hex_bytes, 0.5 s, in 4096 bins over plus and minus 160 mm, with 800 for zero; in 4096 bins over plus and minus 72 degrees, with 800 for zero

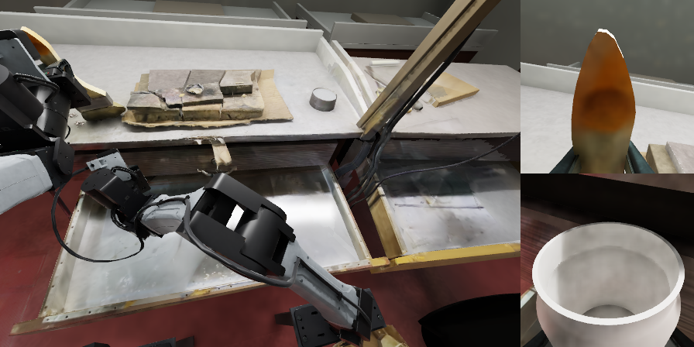R -339 498 326, -58 32 75, 79 2 61, 54. L -382 254 411, -30 -10 95, 95 -14 28, 25. Camera 629, 8 81 58, 100 -10 0

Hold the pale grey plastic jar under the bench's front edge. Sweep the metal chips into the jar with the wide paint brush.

800800800800800800DD684182E62F800800800FFF
